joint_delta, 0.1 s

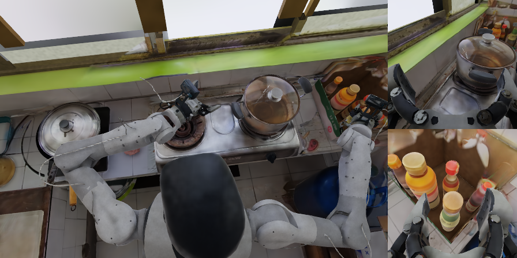R joints 52 15 -40 -91 -25 26 35, 453 -739 260, 72 -60 -33, -61 -78 9, 72. L joints 8 -47 -8 -117 5 20 -3, 476 -61 388, 60 -80 0, -80 -60 0, 126. Camera -8 -5 1207, 38 1 -93, -1 -100 -2

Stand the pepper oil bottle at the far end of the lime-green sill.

R500497476513514501475499
